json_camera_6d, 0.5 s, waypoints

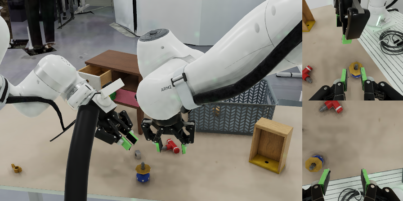R 58 131 942, 15 78 60, 96 3 -27, 58. L -58 120 983, 72 68 -13, -50 39 -77, 26. Camera 671, 0 -89 -46
{"right": {"position": [0.058, 0.131, 0.942], "rotation": [0.231, -0.621, 0.749, 0.961, 0.029, -0.273], "gripper": 0.058}, "left": {"position": [-0.058, 0.120, 0.983], "rotation": [0.472, -0.627, -0.619, -0.502, 0.386, -0.774], "gripper": 0.026}}

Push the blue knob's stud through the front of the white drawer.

{"right": {"position": [0.112, 0.130, 0.932], "rotation": [-0.271, -0.453, 0.850, 0.963, -0.126, 0.239], "gripper": 0.058}, "left": {"position": [-0.043, 0.148, 0.977], "rotation": [0.433, -0.654, -0.621, -0.492, 0.406, -0.770], "gripper": 0.026}}
